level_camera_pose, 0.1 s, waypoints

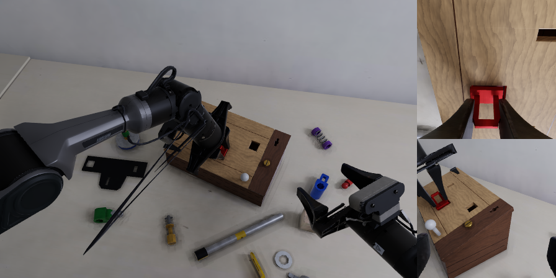R 218 525 291, -46 24 85, 88 0 47, 100. L 27 588 409, 37 91 17, 44 -33 83, 21. Camera 697, 0 80 60, 100 0 0
R554631323454524585588500547100 L507647352537591517544467583021

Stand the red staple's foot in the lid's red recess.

R555631323455525586588499547100 L507645352539591516544466583000
